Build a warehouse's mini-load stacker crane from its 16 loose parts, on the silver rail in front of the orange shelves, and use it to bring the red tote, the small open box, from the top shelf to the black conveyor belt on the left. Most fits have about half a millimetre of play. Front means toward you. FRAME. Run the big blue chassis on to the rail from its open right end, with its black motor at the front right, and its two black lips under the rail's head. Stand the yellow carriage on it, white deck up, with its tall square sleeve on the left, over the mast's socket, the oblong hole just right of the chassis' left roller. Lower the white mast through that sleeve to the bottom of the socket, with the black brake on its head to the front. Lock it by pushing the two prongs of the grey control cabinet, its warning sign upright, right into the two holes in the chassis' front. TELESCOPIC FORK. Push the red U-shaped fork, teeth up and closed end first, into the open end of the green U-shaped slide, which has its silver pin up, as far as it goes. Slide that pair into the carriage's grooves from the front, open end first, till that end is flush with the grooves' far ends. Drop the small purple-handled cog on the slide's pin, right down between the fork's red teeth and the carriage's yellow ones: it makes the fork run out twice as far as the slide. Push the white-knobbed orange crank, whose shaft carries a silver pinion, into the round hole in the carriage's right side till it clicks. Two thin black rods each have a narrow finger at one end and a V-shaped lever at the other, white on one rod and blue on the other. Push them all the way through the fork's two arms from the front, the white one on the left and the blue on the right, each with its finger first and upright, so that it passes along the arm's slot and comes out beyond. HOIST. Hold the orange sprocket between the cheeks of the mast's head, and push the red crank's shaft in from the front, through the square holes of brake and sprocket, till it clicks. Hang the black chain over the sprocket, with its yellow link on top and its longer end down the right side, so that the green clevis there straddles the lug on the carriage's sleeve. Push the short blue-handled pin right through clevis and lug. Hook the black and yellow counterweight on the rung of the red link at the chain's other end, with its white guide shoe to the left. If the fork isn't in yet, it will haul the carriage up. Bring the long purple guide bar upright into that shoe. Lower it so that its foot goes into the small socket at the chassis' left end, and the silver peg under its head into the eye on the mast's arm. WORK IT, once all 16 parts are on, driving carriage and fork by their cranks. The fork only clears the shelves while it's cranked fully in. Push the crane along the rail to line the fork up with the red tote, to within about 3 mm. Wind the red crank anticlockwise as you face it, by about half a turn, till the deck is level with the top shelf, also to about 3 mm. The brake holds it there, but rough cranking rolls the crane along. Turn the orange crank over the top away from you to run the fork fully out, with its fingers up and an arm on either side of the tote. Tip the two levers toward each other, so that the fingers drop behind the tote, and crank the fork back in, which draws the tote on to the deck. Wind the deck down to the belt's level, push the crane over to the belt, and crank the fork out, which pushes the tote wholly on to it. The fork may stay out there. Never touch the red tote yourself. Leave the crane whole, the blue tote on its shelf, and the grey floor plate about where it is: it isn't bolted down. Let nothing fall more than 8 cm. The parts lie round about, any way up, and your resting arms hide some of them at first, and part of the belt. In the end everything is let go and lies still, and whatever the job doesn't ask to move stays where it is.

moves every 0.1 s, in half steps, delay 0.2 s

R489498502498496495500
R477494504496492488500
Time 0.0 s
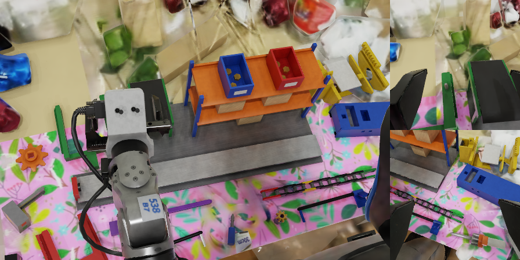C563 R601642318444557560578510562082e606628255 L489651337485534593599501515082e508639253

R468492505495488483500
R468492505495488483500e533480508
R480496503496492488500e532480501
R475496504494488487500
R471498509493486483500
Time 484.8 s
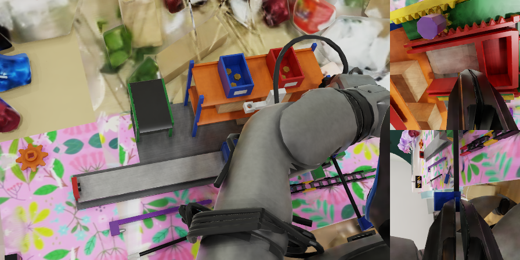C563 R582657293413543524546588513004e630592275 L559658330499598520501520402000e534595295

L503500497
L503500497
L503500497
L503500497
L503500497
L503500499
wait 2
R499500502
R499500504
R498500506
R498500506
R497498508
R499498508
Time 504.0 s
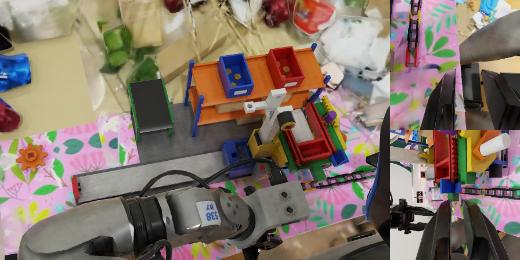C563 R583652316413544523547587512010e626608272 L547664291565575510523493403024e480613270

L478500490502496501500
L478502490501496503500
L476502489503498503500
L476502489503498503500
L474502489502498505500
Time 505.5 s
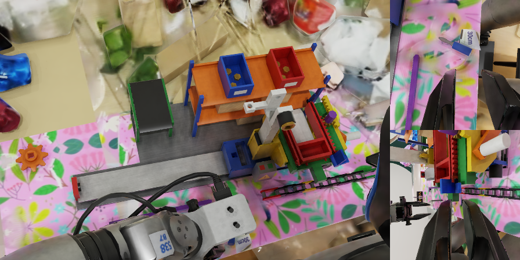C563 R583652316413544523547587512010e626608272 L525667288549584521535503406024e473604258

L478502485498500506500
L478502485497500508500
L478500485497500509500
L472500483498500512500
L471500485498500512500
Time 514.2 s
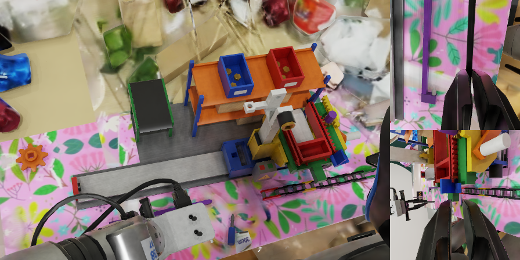C563 R583652316413544523547587512010e626608272 L506671287521596520536511407005e472600256

L533496510498502489495
L535496510498502489495
L526496510497500490495
L529494508497500490495
L529494508498498489495
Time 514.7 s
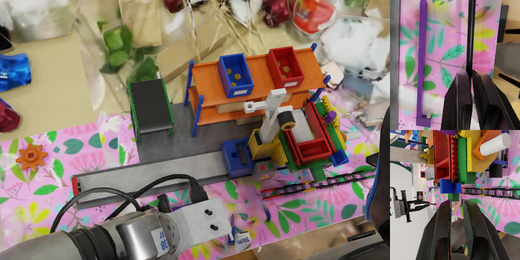C563 R583652316413544523547587512010e626608272 L514671288530594517535506406005e473603259

L535494509497498486495
L535494510497498486495
L538496507497498486495
L538496507497498486495
L533494508498496489495
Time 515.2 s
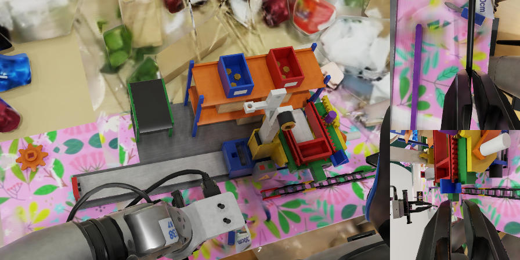C563 R583652316413544523547587512010e626608272 L520671289537592514535500406005e474605262

R497496501503496497500 L531492507497496486495
R495492502506492496500 L534492506497496486495
R492490504509488493500 L536492507495494483495
R494490504512488491500 L540490506495494483495
R494490504512488491500 L538490507495494483495
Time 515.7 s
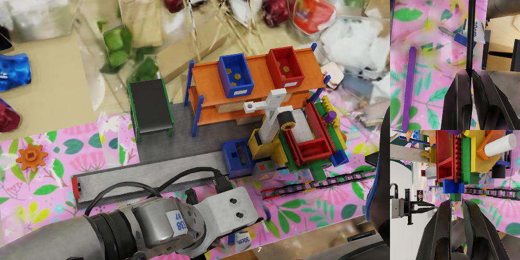C563 R582651316413544521548587516010e627607273 L528670289545588512537494407005e476608264

R495490507509490493500 L533490508497496486495
R495492507510490491500 L531490507495494483495
R495494507512488491500 L536488507495492483495
R494494504512486490500 L538486507494492481495
R494492506514486490500 L540486508494492481495
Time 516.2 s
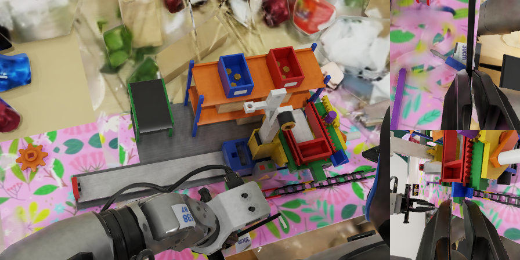C563 R580650317413547517550583525010e627606274 L534670290553584511540486409005e477611266

R492494504512486491500 L533488508495492483495
R494494506512486491500 L536486507494492481495
R492494505512484490500 L535484509492490480495
R492494505514482490500 L539482510491488478495
R492494505514484490500 L537482509492490480495
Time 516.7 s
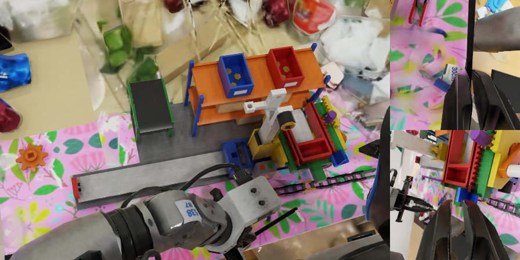C563 R579648318415551512551577538010e627605277 L541669290562578510543476413005e479615266

R492496505515482488490 L537482509491488478495
R489496507516480486490 L537480509489486477495e512522491
R488496509517480487500 L537478509490486475495
R494498504512486490500 L527480508493490483495
R492498504514484490500 L526482510492488480495
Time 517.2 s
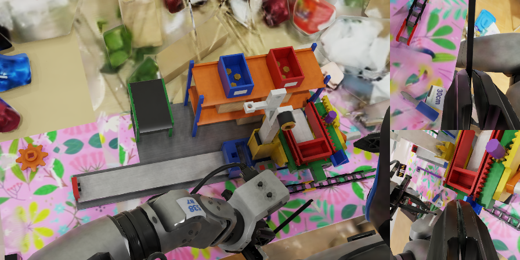C563 R576646320417555506550569552000e626604280 L549667291572568510546463420005e481619265

R488496509517480487500 L533478510488486474495
R488494509517478487500 L533478510488486474495
R488498509520476486500 L533476510487484472495
R487500508521474484500 L535476510484480469495
R489500507517480487500 L528478510487484476495
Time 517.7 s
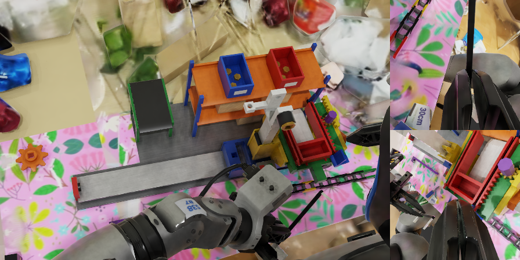C563 R573645321421561501546559566000e625603284 L554665291580559512548450428005e483622263

R491502507518478485500 L526478511488484474495
R488502510523474483500 L526476510485482471495
R484502515528468481500 L528476510481478465495
R485506512526468480500 L528474512479476465495
R485508512526468480500 L523476513479476465495
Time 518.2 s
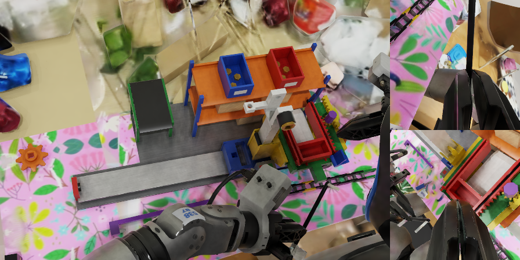C563 R569645323427569497537543583000e623602289 L560663292588545517546432442005e486626260

R485510512526468480500 L521478514479476465495
R483510513526468480500 L519480513479476465495
R483512513528468482500 L517480511479476465495
R483514513526470482500 L513482511481476465495
R484514514526472482500 L511482510482478468495
